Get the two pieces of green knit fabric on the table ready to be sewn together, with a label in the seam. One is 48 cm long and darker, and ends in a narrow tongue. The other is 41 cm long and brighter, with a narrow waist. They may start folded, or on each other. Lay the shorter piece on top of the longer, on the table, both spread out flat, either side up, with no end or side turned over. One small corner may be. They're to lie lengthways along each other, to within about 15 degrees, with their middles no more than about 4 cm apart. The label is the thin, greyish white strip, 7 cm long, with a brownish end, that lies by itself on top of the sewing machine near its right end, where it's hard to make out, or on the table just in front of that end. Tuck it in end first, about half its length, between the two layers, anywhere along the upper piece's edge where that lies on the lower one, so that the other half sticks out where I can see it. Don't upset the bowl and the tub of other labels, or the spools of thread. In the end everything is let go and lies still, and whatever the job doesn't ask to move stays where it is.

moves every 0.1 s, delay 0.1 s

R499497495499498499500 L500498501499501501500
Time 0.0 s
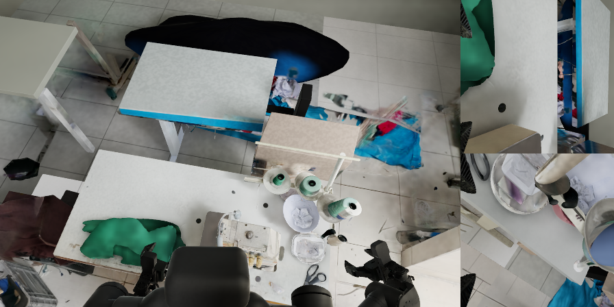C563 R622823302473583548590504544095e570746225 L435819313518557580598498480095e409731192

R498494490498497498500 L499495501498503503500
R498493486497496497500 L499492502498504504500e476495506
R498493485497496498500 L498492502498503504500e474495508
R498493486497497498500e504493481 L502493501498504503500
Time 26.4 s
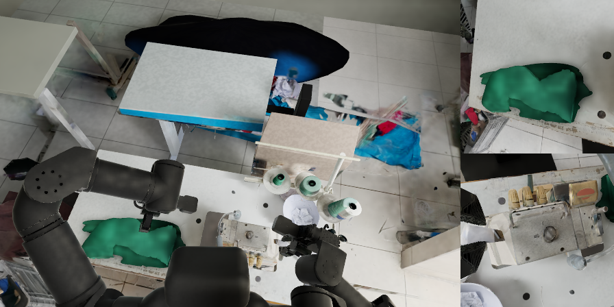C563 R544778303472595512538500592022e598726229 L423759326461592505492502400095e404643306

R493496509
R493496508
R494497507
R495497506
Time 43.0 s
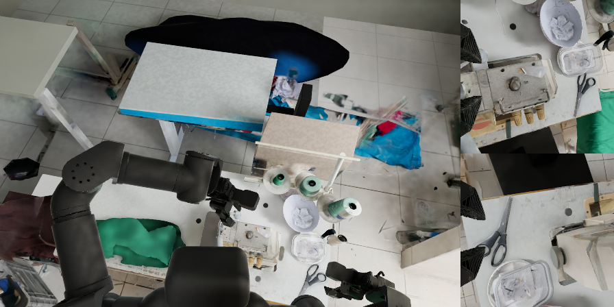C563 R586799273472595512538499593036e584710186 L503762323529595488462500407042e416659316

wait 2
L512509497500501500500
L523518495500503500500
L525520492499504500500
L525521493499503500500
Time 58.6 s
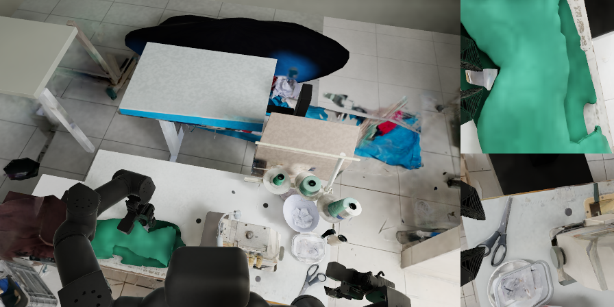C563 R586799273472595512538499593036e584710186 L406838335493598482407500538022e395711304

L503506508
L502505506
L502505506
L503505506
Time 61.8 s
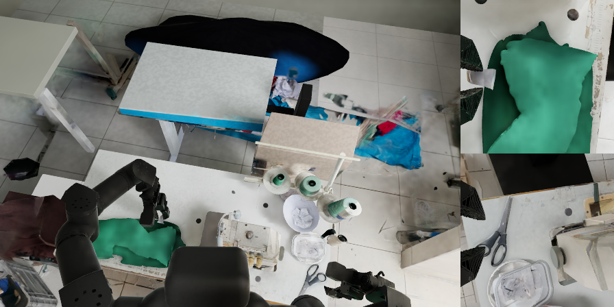C563 R586799273472595512538499593036e584710186 L423828339499598481400499501022e394712303

L528502496500482499500
L527502495500483499500
L529501494499483499500
L528501495499482499500e496514488
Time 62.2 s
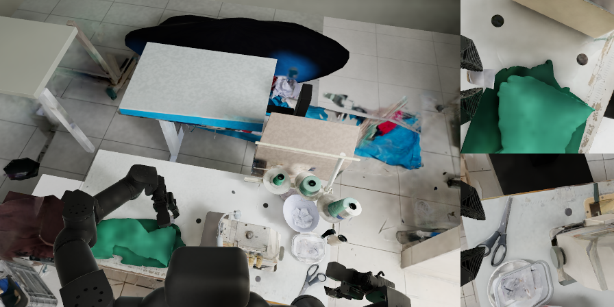C563 R586799273472595512538499593036e584710186 L434829339505598482404500474022e392715300

L526501496500484499500e497514488
L523501494499487499500
L519501495499490499500
L512500498500494499500
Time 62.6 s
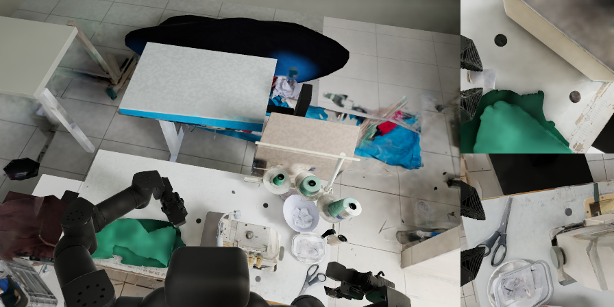C563 R586799273472595512538499593036e584710186 L443829338508598483412499453022e391719296

L511500497500496499500
L510500498500495500500
L510500497500494500500
L511500498500495499500
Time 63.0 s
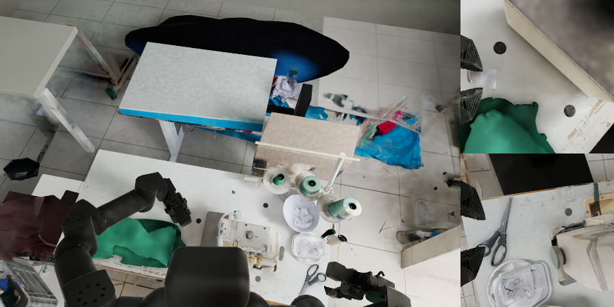C563 R586799273472595512538499593036e584710186 L447829338510598485417500444022e391721295

L510500497499496499500
L510500498499495499500
L510499498500496499500
L506499498
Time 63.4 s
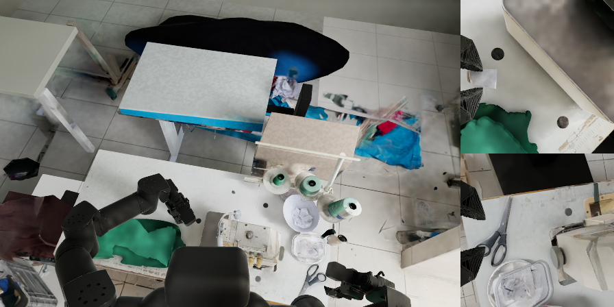C563 R586799273472595512538499593036e584710186 L449829338511598485420500439022e391722294

L503499498
hold
hold
hold
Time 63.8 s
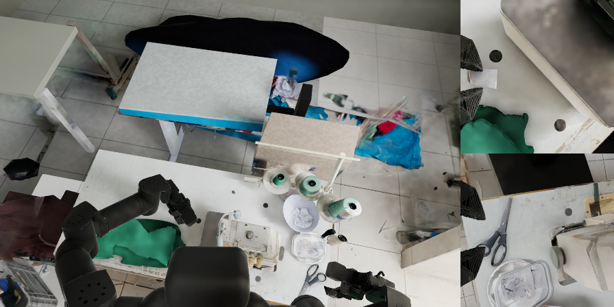C563 R586799273472595512538499593036e584710186 L450829337512598485421500439022e392723294

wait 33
L502514497
L504527494
L503532491
L501530493
L497523500
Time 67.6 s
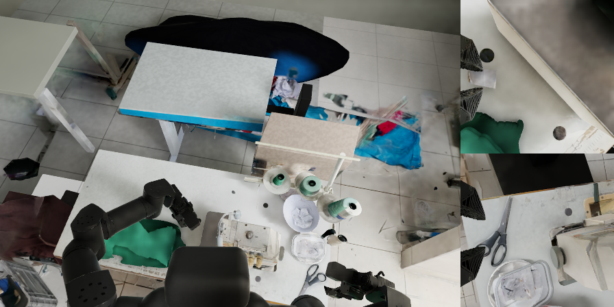C563 R586799273472595512538499593036e584710186 L453840336513598486421501439022e396726294

L493518504
L492512507504500504500
L492508508509500508500
L497504503511501509500
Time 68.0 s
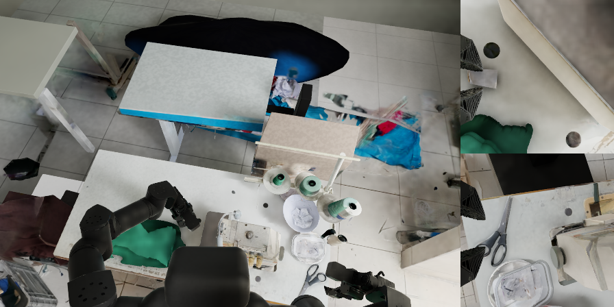C563 R586799273472595512538499593036e584710186 L450845339508599490421500438022e400728294

L497504501513501510500
L498504500511501508500
L498505498508501506500
L496506502505500504500
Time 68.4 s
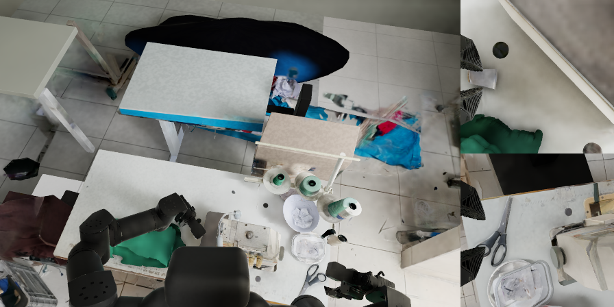C563 R586799273472595512538499593036e584710186 L448846342493599509421500438022e399730292

L498506501502500502500
L497504503
L496504503501500501500
L496505503502501502500
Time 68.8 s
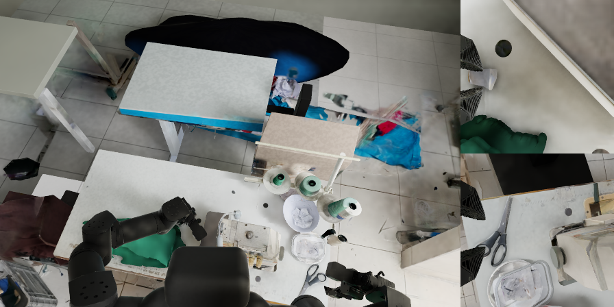C563 R586799273472595512538499593036e584710186 L447847342492599511421500438022e399731291

L497504502
L499503500
L498502500
hold
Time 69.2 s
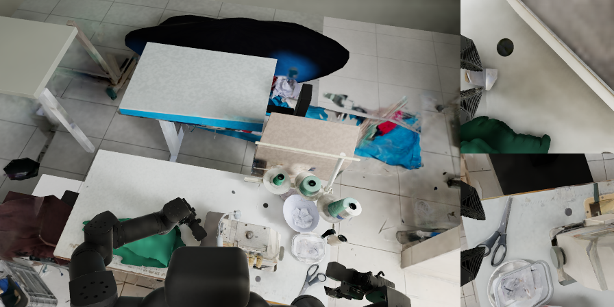C563 R586799273472595512538499593036e584710186 L447848343491599512421500439022e400731291

hold
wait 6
L500500500500500500514
L500500500500500500511
L500500500500500500508
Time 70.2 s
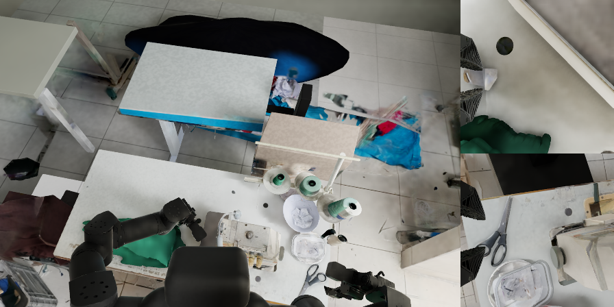C563 R586799273472595512538499593036e584710186 L446849343490599512421500439031e400731291

hold
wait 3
L500499500
L500498500
L500491500
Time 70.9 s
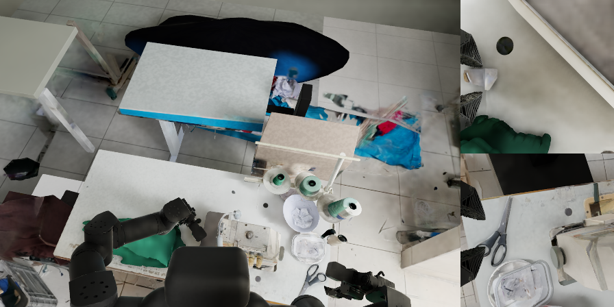C563 R586799273472595512538499593036e584710186 L446849343490599512421500439032e400731291

L501485501
L503483503500500499500
L504484503500499498500
L505489499496499496495
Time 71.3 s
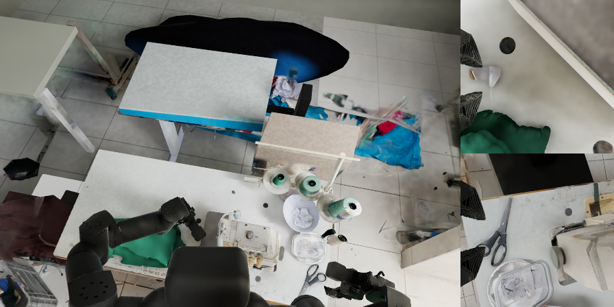C563 R586799273472595512538499593036e584710186 L446844342490599511421499439032e397730291

L505493497493500494495
L504494500494500494492
L503495500494499495492
L503502501497499497492
